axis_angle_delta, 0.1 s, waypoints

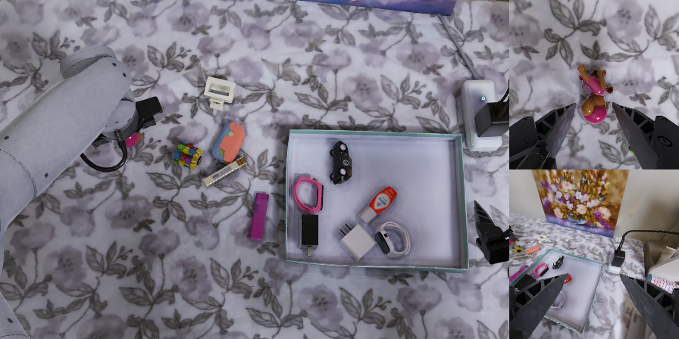R 360 -299 205, 80 22 -56, 28 -96 2, 78. L 508 270 25, 12 5 -99, 41 -91 0, 56. Camera 97 40 1091, 32 1 -95, 3 -100 0

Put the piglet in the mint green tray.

left position: 0.0 0.1 -0.2; rotation: 0.24 0.12 -0.96 0.7; gripper: 0.0
